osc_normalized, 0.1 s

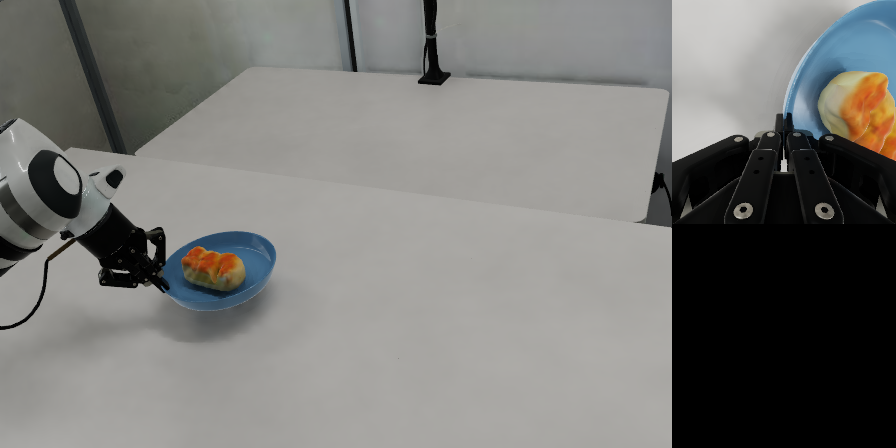R 540 150 74, 30 -25 -92, 73 -56 39, 3. Camera -12 -619 736, 67 49 -55, 51 -85 -13

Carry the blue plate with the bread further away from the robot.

[0.089, 0.011, -0.002, 0.001, 0.002, 0.053, 1.00]
